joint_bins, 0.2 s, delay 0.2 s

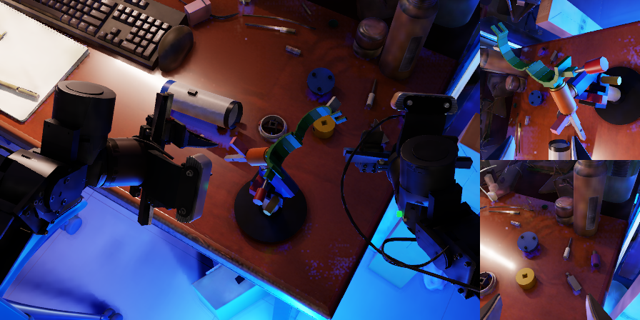R joints 23 75 58 -6 22 13, 413 -206 228, 91 -2 -40, -5 -100 -6, 59. L joints -22 82 85 -43 36 87, 328 66 285, 34 -76 -55, -68 21 -71, 39. Camera 2 -4 879, 48 4 -88, 2 -100 -3

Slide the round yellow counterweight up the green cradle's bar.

124 144 125 144 126 129 174 127 129 133 123 129 110 118
